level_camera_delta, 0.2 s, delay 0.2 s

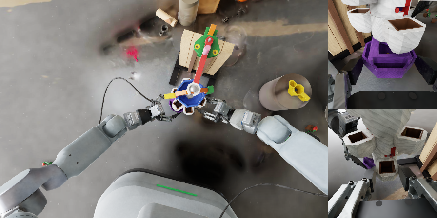R 100 804 77, -79 49 36, 42 0 91, 40. L 19 859 84, 87 35 35, 37 1 -93, 84. Camera 967, -5 100 7, 100 5 0

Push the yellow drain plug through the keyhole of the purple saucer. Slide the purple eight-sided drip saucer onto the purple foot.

R500501498499500500460 L506500502500500500459
